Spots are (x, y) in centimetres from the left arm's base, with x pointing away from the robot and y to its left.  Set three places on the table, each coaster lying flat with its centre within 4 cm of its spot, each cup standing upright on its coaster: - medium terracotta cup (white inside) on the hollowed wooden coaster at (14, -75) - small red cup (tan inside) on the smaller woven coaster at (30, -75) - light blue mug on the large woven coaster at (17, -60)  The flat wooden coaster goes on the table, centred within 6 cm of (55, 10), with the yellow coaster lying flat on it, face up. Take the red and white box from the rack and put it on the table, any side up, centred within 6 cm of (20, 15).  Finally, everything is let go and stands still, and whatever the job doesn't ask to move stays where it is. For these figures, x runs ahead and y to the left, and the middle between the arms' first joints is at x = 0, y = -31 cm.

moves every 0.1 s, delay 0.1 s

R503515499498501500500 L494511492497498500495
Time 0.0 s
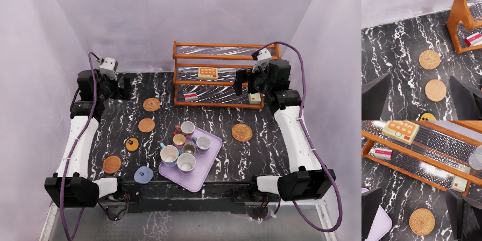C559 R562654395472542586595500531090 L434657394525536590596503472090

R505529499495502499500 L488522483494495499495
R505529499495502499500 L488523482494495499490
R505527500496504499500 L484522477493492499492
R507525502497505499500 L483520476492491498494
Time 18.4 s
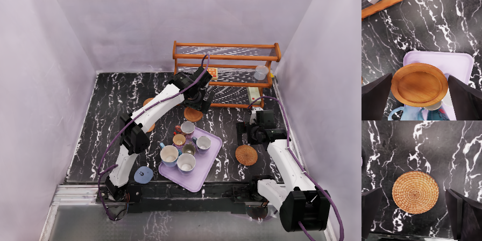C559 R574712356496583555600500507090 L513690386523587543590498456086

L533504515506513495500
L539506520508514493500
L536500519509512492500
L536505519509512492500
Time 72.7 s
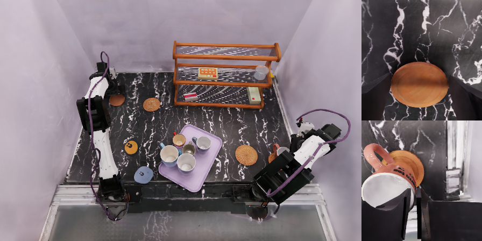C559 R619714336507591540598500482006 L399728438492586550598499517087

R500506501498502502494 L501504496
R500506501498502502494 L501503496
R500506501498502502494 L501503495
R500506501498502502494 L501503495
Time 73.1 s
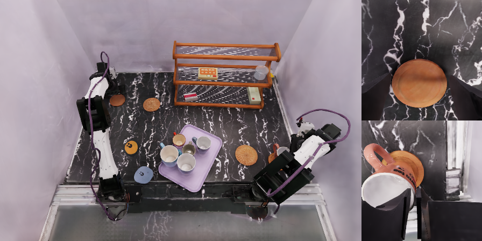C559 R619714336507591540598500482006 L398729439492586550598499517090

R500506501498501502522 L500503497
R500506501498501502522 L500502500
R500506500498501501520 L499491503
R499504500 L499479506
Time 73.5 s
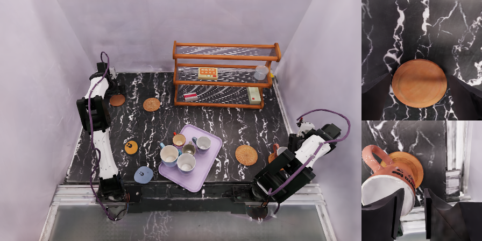C559 R619715336507591540598501481025 L398729439492586550598499517090

R498492499 L510468506498503500500
R497481498 L522463501496506500500
R498470498498501501500 L536477492494508500500
R499460499 L548493486492510499500
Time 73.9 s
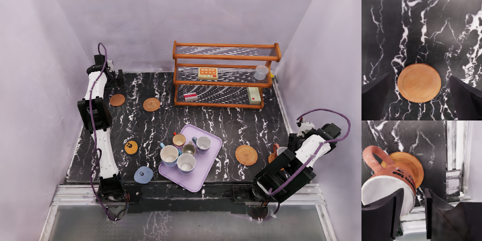C559 R620713337507591540598501482027 L399717444491584554599500516090

R497457497 L553507482490511499500
R493468495497501503500 L539505483492508500500
R491474493496501504500 L536502485494507500500
R491478493496501504500 L536501486495507500500
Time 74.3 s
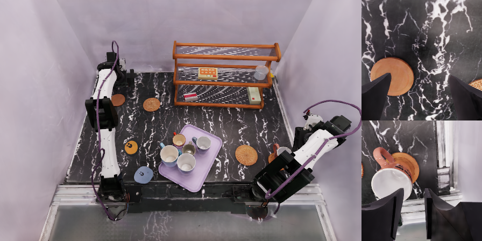C559 R621702338509591542598499482027 L415718443497587550600500506090

R492476494496501503500 L540498486496508500500
R494480495497501503500 L532495488497507500500
R494488495497501503500 L537494488497507500500
R494495495496501503500 L539493489498508500500
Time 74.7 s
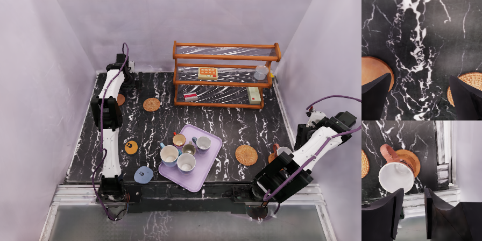C559 R621696338509591541598499482027 L426721441501589546600500498090

R495498495496501503500 L543494489498508500500
R496498497497501502500 L533494490498506500500
R497497497497501502500 L533497489497506500500
R498497497497501502500 L530499490497506500500
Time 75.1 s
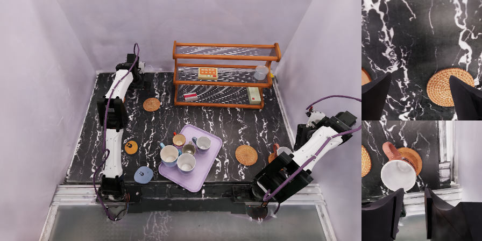C559 R620696337507591541598500482027 L438721440505589545599500490090

R498497497497501502500 L528500491497506500500
R498497498498501501500 L525500494498505500500
R498496498 L517501496498504500500
R498496498 L515506495497503500500
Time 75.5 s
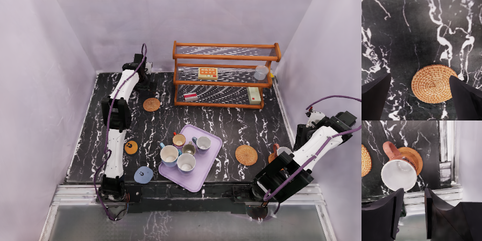C559 R620696337507591540598501482027 L447720438507589544599500484090

R498496498 L512509494497503500500
R498496498 L510509494497502500500
R498496498 L510508495497502500500
R499496498 L510510495497502500500
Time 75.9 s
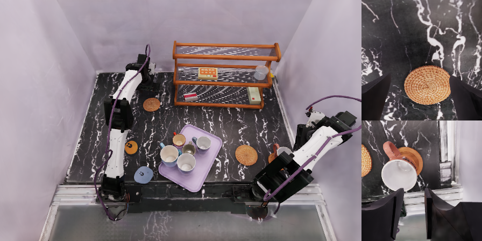C559 R619696337507591540598501481027 L450721438508590544598500481090

R500497498 L511510495497502500500
R500499498 L511509496498502500500
R500500497 L508506496
R500500498 L505505497
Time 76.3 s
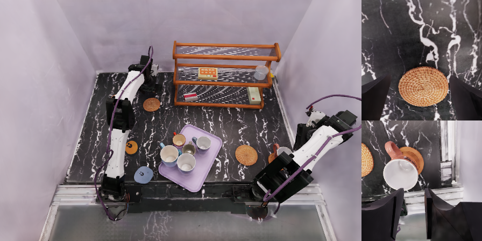C559 R619695337506591540598501481027 L453723437509590542598500479090

R501500498 L502505498
R501500498 L501505497
R501500498 L501505496
R501500498 L501505496
R501500498 L501505496
R501500498 L501505496
R501500498 L501505496
L501505496
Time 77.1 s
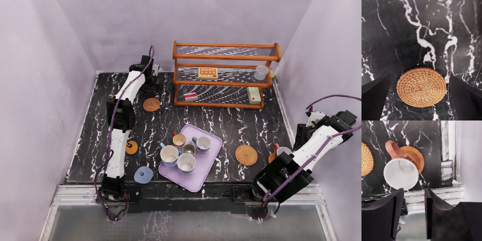C559 R619695337506592539598502481027 L454723437509590543598500479090

L501505496
L501505496
L501505496
L501505496
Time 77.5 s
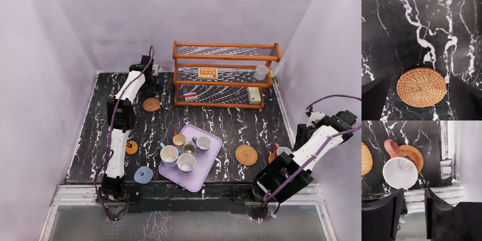C559 R619695336507592539598501481027 L454723437509590543598500479090

L501505496
L501505496
L501505496
L501505496
L501505496
L501505496
L500505497
L500504497
L500502499
L500502499
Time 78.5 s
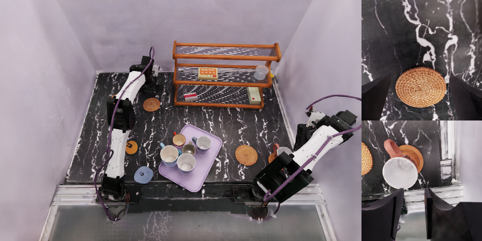C559 R619695336507592539598501481027 L454724437509590542598500479090

hold
hold
L501507498
L501515496
L501516496
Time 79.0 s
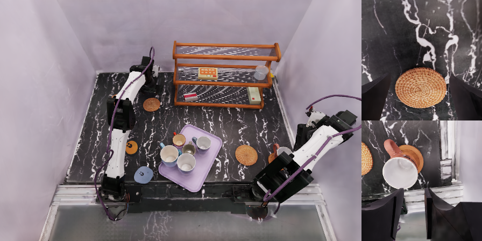C559 R619695336507592539598501481027 L454726436509591541598500479090

L502507500
L502493507505500499500
L501496505504500499500
L501499503
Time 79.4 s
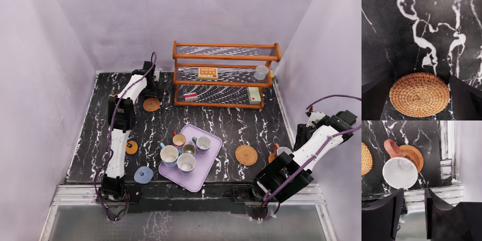C559 R619695336507592539598501481027 L454732435508592539598500479090

L501502502
L500505502
L500507500
L499507498
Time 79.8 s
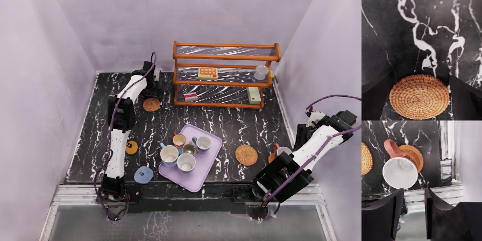C559 R619695336507592539598501481027 L454732436509591541598500479090

L499507496
L497507487497500500500
L495507478494500501500
L493508468491500501500
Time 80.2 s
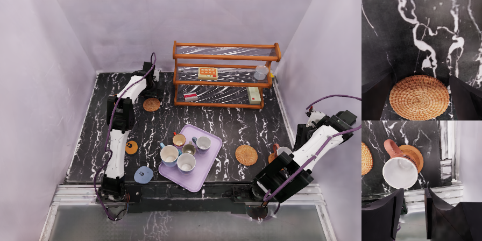C559 R619695336507592539598501481027 L454732436509590543598500479090

L491507460487500502500
L489507451484501503500
L489507449482501503500
L490507453483500503500
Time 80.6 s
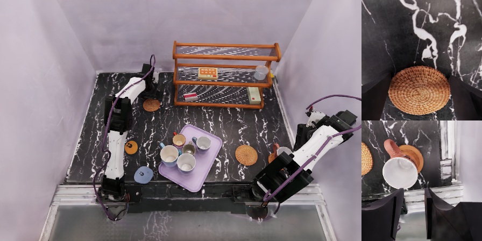C559 R619695336507592539598501481027 L454732432509590542598500479090

L490507455483500503500
L491507457483501503500
L491507456483501503500
L491507457483500503500
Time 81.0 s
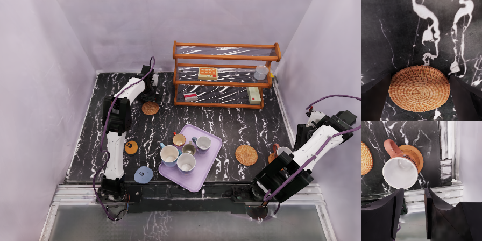C559 R619695336507592539598501481027 L452732426508593537598500479090

L491507459483500503500
L491507460484500503500
L492506461484501503500
L492506460484501503500
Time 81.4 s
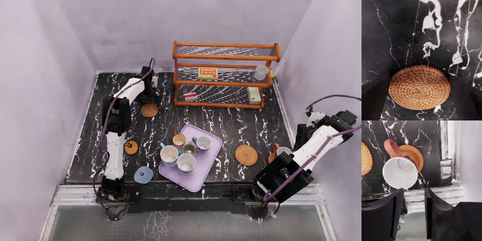C559 R619695336507592539598501481027 L451732422506595532598500479090

L492506461484501503500
L493506464485501502500
L493506467486500502500
L494506470488501502500
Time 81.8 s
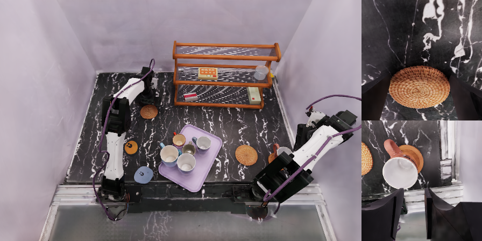C559 R619695336507592539598501481027 L451732419506596528598500479090

L494506471488501502500
L494506472488501502500
L494506472489501501500
L494506472489501502500
L494506472489501502500
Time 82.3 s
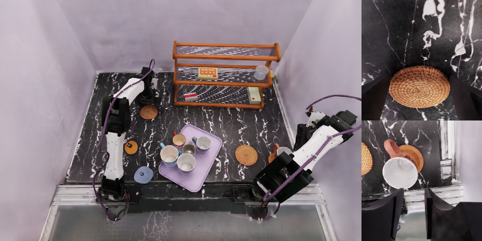C559 R619695336507592539598501481027 L451732418505596527598500479090

L495506474489501501500
L495505475489501501500
L495505475489501501500
L495505474489501501495
L495505474489501501495
L495506475489501501495
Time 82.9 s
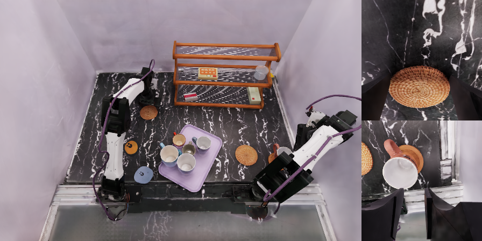C559 R619695336507592539598501481027 L450732418505596527598500479090

L496506475489501501505
L496505475489501501500
L496505475489501501500
L495505475489501501500
L497505482489501501500
L498505488489501501500
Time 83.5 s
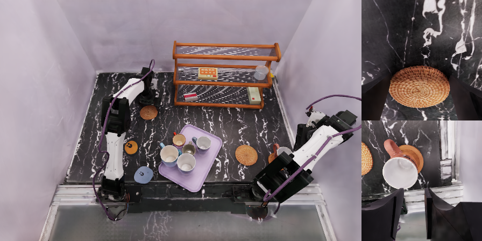C559 R619695336507592539598501481027 L450732418505596526598500479089

L499504493490501501500
L501503500492501501500
L501490499494501500500
L501476499496501500500
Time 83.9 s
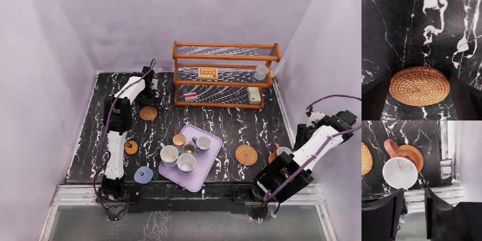C559 R619695336507592539598501481027 L450732417504598520598501479089

L503457493499504498500
L505440488502507497500
L516432476504510495500
L527419468508513493500
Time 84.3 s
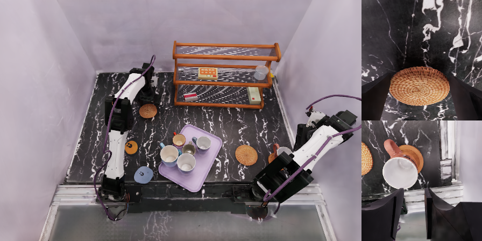C559 R619695336507592539598501481027 L451727417504598518598500478089

L525427475509511493500
L534434468509513493500
L538448464508513493500
L539463461505512494500
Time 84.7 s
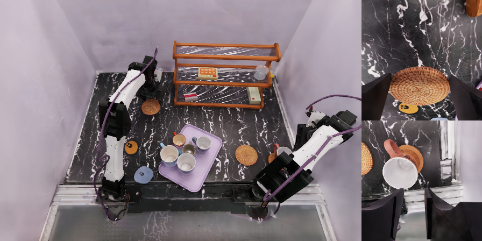C559 R619695336507592539598501481027 L460708410511596526595498468089

L541464466507511494500
L542462474509510493500
L529468482508506493500
L529472484507505493500
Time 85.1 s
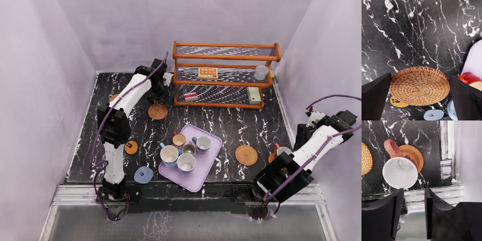C559 R619695336507592539598501481027 L470703400516595527591497458089

L531474483506505493500
L537474481507506493500
L532475483507506494500
L534474483507506493500
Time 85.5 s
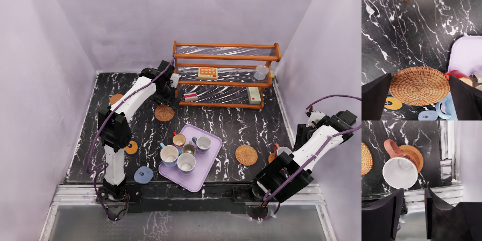C559 R619695336507592539598501481027 L482699395521593530587496451089

L534474486508505493500
L537475487508505493500
L530477489508504494500
L534477490508505494500
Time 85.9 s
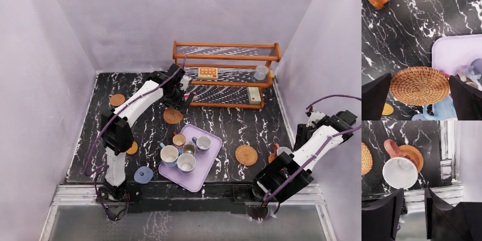C559 R619695336507592539598501481027 L493697389527591531583494445089

L536477493509504494500
L541477494510505493500
L533477500509503493500
L538479503509504493500
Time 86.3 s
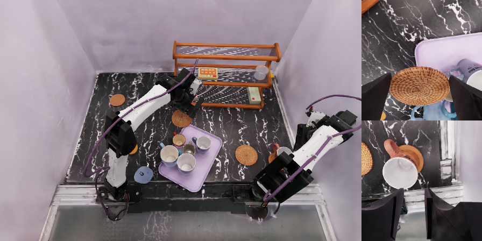C559 R619695336507592539598501481027 L504696384531589533579494439089

L541484505509504493500
L547490506509505493500
L537494506507504495500
L540495506507505495500
